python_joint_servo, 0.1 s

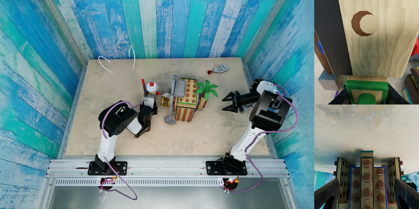R joints -26 114 80 -72 -44 67, 331 -335 82, 12 71 -69, -99 16 0, 57. L joints -40 119 34 71 -28 -6, 392 80 51, 96 -19 -21, -19 -98 0, 32. Camera -152 25 943, 49 2 -87, 0 -100 -2
right.servo_j([-0.448, 1.993, 1.403, -1.264, -0.770, 1.162])
right.gripper.move(0.057)
left.servo_j([-0.698, 2.074, 0.591, 1.246, -0.497, -0.110])
left.gripper.move(0.032)

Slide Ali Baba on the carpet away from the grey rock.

right.gripper.move(0.058)
left.servo_j([-0.614, 2.027, 0.535, 1.268, -0.439, -0.090])
left.gripper.move(0.000)
